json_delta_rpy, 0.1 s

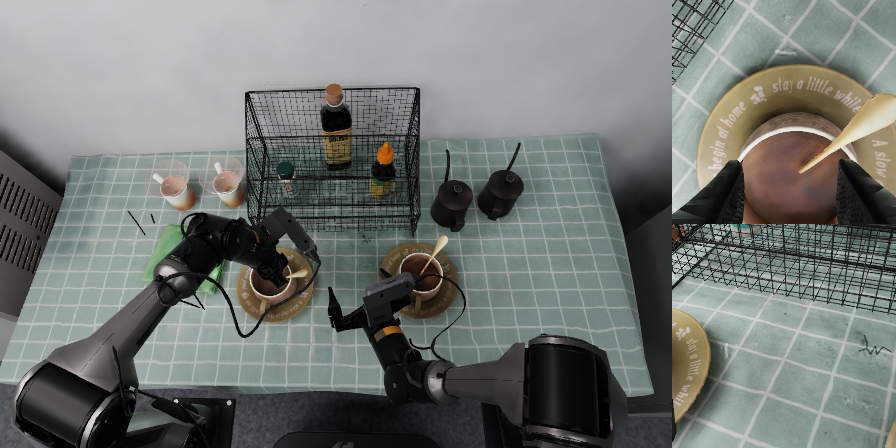R 238 -13 105, 84 32 -45, 34 -94 -4, 100. L 287 143 141, 22 -18 -96, -81 -57 -8, 37. Camera 0 -2 873, 43 3 -90, -2 -100 -5

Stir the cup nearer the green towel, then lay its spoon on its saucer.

{"right": {"position": {"x": -3.0, "y": 8.1, "z": -1.5}}, "left": {"position": {"x": 1.8, "y": -3.6, "z": -1.3}, "rotation": {"roll": 0.3, "pitch": 0.6, "yaw": -0.7}, "grip": 0.36}}
